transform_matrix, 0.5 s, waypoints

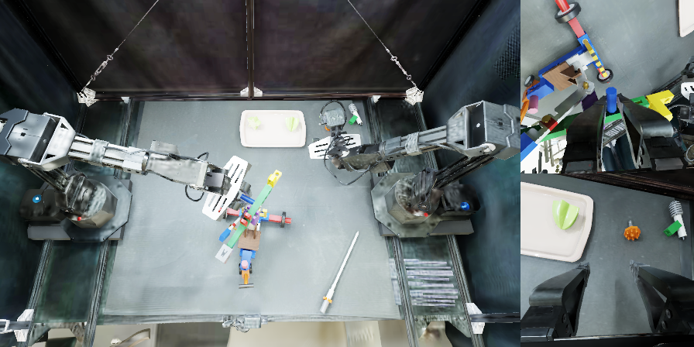R 204 -233 83, 72 8 -69, 18 -98 8, 46. L -32 13 191, 14 -36 -92, 82 -49 31, 12. Camera -319 -5 974, 41 -2 -91, -2 -100 2
right matrix: 0.675 0.176 0.717 0.204 0.176 -0.982 0.075 -0.233 0.717 0.075 -0.693 0.083; gripper: 0.046
left matrix: 0.562 0.815 0.138 -0.032 0.795 -0.486 -0.363 0.013 -0.229 0.314 -0.921 0.191; gripper: 0.012

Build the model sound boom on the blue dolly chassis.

right matrix: 0.743 0.109 0.660 0.240 0.093 -0.994 0.059 -0.263 0.663 0.017 -0.748 0.065; gripper: 0.047
left matrix: 0.563 0.815 0.138 -0.032 0.794 -0.487 -0.362 0.013 -0.228 0.313 -0.922 0.191; gripper: 0.000
